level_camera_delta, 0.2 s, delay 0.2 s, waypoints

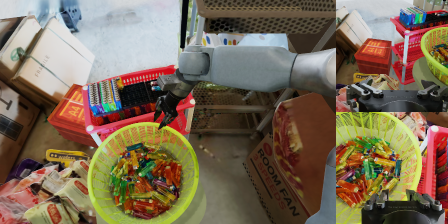R -40 671 399, -39 91 -14, -47 -7 88, 37. L -418 658 39, 4 59 81, 100 2 -7, 104. Camera 1378, 0 83 56, 100 0 0

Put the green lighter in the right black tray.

R486547401496489498500
